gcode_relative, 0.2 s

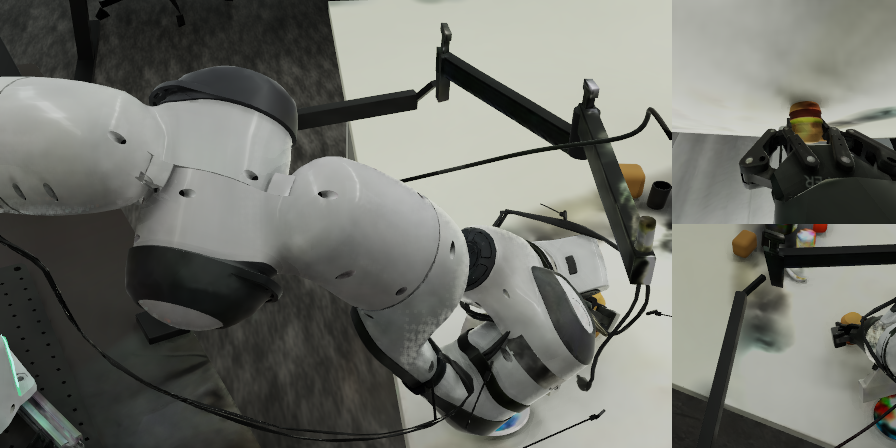R 756 -143 838, 75 23 -62, -29 96 1, 50. Camera 7 -872 1614, 39 74 -55, 88 -47 0

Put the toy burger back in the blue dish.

G91 G1 X-0.5 Y-0.5 Z9.5 A0.0 B0.0 C0.0 S9.8
